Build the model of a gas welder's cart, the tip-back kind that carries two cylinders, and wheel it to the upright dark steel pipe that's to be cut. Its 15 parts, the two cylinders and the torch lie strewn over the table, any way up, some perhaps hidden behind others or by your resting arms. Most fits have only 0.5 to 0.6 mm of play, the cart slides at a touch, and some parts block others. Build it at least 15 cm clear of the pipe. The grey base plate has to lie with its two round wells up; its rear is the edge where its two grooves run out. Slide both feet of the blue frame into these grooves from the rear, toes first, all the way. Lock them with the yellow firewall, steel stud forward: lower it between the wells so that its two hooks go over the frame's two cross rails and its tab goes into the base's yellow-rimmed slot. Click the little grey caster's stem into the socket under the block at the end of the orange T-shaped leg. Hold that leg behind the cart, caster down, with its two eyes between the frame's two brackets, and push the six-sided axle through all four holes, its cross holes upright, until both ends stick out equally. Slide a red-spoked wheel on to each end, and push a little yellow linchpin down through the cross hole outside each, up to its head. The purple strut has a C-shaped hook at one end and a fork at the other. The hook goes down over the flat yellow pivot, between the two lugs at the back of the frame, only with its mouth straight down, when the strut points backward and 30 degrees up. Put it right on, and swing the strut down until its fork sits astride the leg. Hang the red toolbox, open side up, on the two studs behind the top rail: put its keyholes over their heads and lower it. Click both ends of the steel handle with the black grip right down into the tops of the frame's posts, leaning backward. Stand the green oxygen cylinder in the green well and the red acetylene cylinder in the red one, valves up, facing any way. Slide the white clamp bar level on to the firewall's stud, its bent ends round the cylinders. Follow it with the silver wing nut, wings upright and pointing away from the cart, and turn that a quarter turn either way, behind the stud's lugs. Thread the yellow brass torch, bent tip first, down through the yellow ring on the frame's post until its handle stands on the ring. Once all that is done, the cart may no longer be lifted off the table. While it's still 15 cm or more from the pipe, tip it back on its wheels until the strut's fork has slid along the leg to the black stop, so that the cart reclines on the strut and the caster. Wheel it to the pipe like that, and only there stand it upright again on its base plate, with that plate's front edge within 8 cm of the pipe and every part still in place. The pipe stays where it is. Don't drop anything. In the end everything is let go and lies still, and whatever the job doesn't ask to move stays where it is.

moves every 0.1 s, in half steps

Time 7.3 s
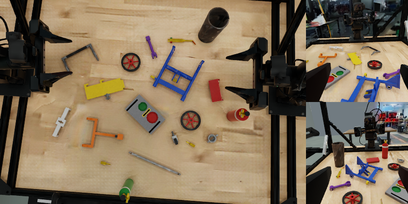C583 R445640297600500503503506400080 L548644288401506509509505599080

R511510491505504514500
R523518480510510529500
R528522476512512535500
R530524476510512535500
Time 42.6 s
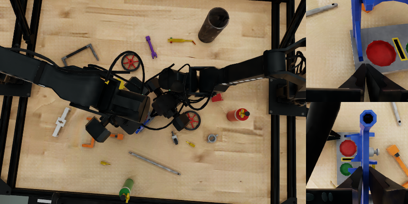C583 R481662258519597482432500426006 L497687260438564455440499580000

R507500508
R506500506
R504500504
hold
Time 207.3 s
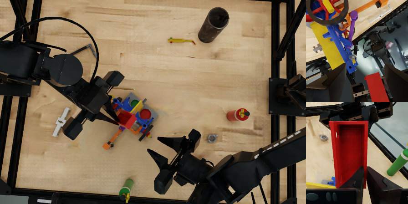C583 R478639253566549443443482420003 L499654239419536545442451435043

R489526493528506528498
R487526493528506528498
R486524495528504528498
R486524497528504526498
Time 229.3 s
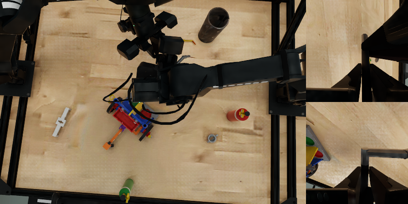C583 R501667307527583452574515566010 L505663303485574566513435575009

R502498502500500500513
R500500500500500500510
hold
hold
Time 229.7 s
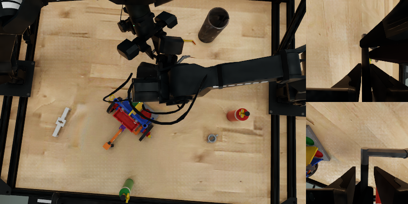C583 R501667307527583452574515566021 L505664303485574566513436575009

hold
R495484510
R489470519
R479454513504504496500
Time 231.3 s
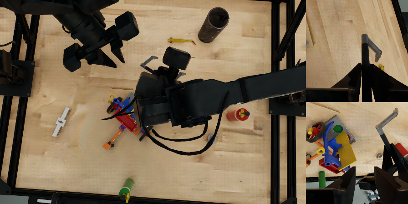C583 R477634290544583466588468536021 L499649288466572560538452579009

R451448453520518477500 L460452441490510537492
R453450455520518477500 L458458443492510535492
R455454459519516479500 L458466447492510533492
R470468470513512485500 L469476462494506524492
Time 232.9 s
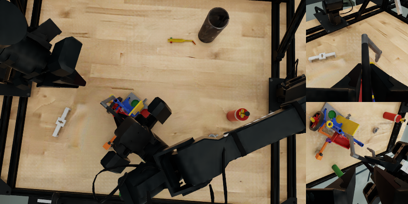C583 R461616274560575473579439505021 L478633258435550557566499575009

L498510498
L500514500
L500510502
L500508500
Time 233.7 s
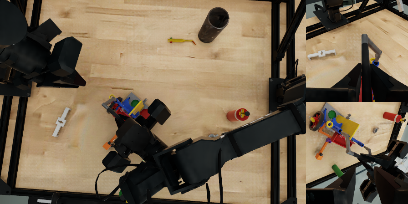C583 R461616274560575473579439505021 L477637257435550557565499576009

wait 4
L500502500
L500508500
L500510500
L500510500
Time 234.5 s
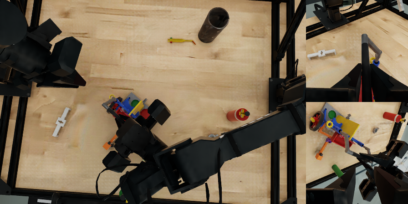C583 R461616274560575473579439505021 L477639257435550557566499575009

L500510500
L500510500
L500508500
L500508500
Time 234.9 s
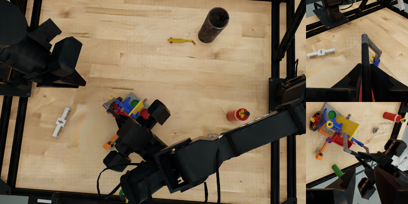C583 R461616274560575473579439505021 L477640257435550557566500575009

L500510500
L500510500
L500510500
L500510500
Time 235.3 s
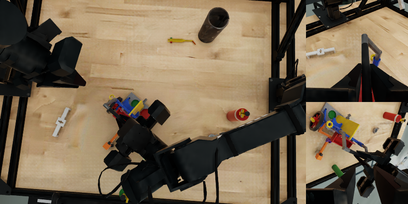C583 R461616274560575473579439505021 L477641257435550557566500575009

L500512500
L500512500
L500512500
L500506500
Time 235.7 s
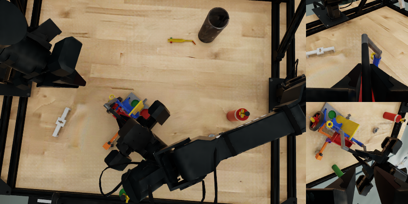C583 R461616274560575473579439505021 L477643257435550557566500575009

hold
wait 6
L500502500500500500514
L500502500500500500513
L500500500500500500511
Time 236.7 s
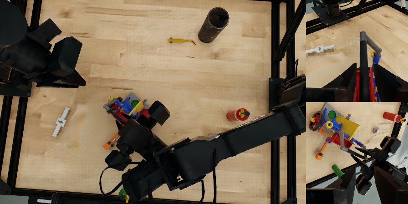C583 R461616274560575473579439505021 L477644257435550557566499576020

L500496502
L500496502
L500498502
hold
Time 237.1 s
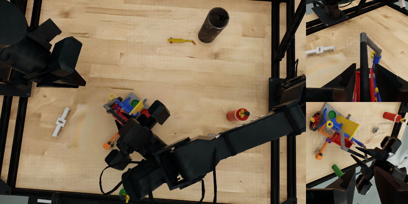C583 R461616274560575473579439505021 L477644257435550557566500575021

hold
hold
R505510484494498502529
R508522467490496507529
R511532449485496511518 L509492489
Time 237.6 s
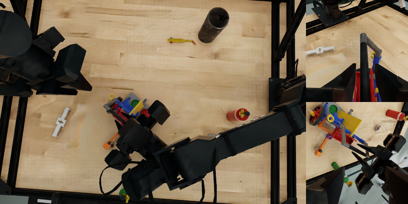C583 R462619270558576471581442509048 L478644257435550557566500575021

R512538441483494515500 L519482483
R510536447485494513500 L521482481
R510536447485494513500 L529478482500498500537
R512540443485494513500 L541474479498496498537
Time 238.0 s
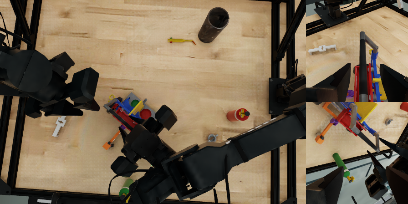C583 R464625260553577466584449517050 L481640254435550557566500576033

R514542439483492513500 L547472477498496498525
R514540439483492513500 L557480484498490496506
R512540439483492513500 L568490493498484494500
R512540439483492513500 L570494499495482492500
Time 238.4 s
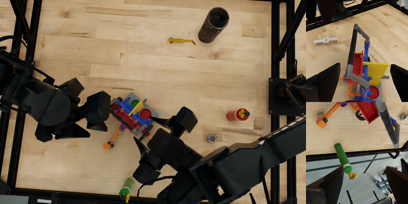C583 R467635247548578460587461528050 L495635251432553550559500581057

R510540437483492513500 L570502501495482492500
R510538437483492513500 L572512503497482490500
R510538435485492513500 L573518505499482490500
R510536437483492513500 L571520505499482490500
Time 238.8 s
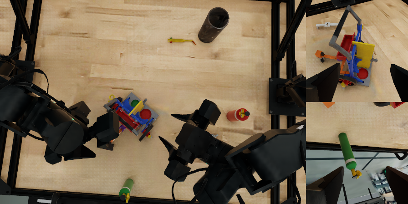C583 R468643234544577454588472537050 L509637252429558541549499587057

R508536437483494513500 L571522505499482490500
R508538437483492513500 L571524505499482490500
R510540439483492513500 L571524505501484492500
R514542441481494515500 L571522505501484492500
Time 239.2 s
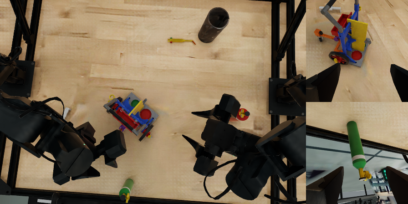C583 R470651222540575448588485545050 L523641253429562532538497592057

R516540443481494515500 L571524507499484492500
R519534455483496511500 L571524509499482492500
R524530470485498509500 L571524509499482492500
R529526478487500509500 L571524509499482492500
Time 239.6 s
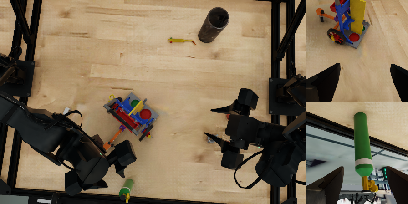C583 R474658214536572441587497549050 L537645255429566523527496596057

R521522481492500507500 L569524509499482492500
R511518481 L569524511500480494500
R507516483 L571524511500480494500
R505512490 L543516507500488496500
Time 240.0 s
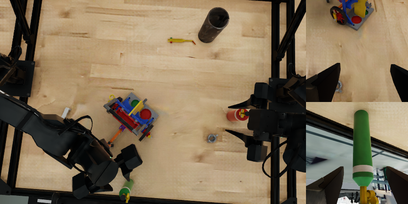C583 R476662211534572439587500549050 L549649257429569514515495599057

R504502496 L541516509500486498500
L553520512498482498500
L561528514498480496500
L541518509500486496500
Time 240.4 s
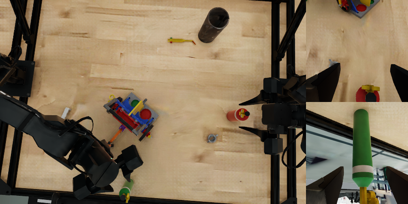C583 R477662210534571439587500549050 L559652259429570505504497600057

L531516508498488498500
L529516508498488500500
L529520508498488498500
L522516506498492498500
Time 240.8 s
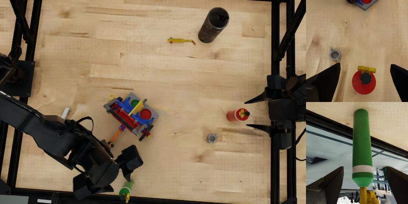C583 R477662210534571439587500549050 L565655260429571499496499600057

L516512505498494500500
L508512501
L502512500
L502514500
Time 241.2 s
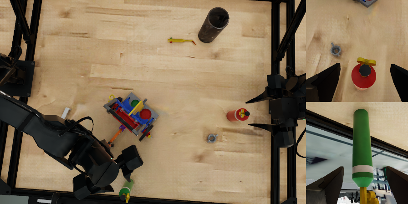C583 R477662210534571439587500549050 L567658261429571496493500600057

L500512500
L500512500
L500512500
L500510500
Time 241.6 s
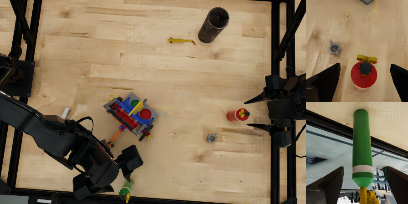C583 R477662210534571439587500549050 L567660261429571496494499600057

L500506500
hold
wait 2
R505512490
R509520479
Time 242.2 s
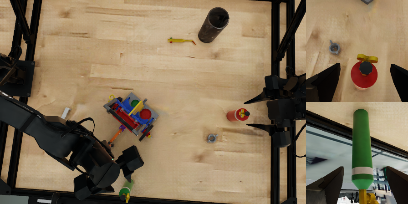C583 R477663210534572439587500549050 L567661261429571496494500600057

R509520483
R507514485
R507512485
R507512489
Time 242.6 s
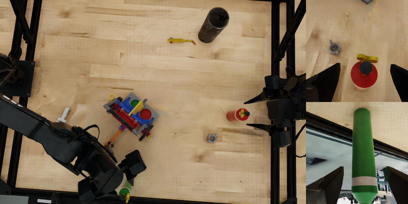C583 R479667206534572439587500549050 L567661261429571496494499600057

R505510492
R502504494
R502504494
R502506494
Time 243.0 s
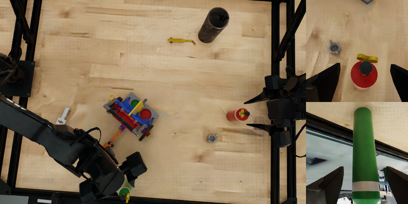C583 R479668205534572439587500549050 L567661261429571496494499600057

R504506494
R504508494
R504506494
R502502496498500498460
